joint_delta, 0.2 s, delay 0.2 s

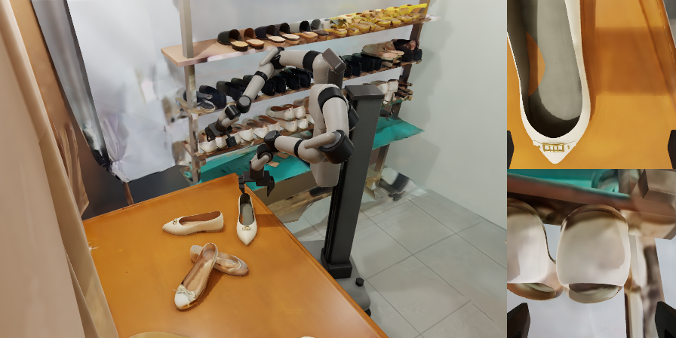R joints -75 53 -89 -110 -43 27 -73, 465 -233 306, 34 -45 -83, 79 61 0, 73. L joints -55 73 -74 -141 -8 57 -59, 308 184 274, 1 0 -100, -100 0 -1, 89. Camera 427 1343 1191, -8 -82 -56, -100 9 0

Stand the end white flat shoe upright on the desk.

R537474520575497490522499 L500500500500500500500499
